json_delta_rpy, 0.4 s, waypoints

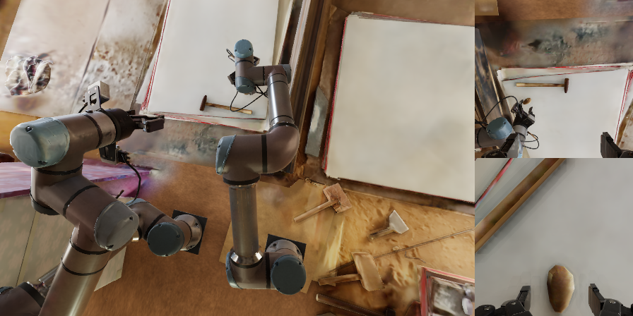R 770 110 62, 0 0 -100, 73 68 0, 66. L 374 283 564, 52 -1 -86, 0 100 -1, 88. Camera 213 -87 1136, 16 15 -98, 23 -97 -11

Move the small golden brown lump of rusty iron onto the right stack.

{"right": {"position": {"x": 0.1, "y": 1.4, "z": -36.7}, "rotation": {"roll": 0.0, "pitch": 0.1, "yaw": -1.0}}}
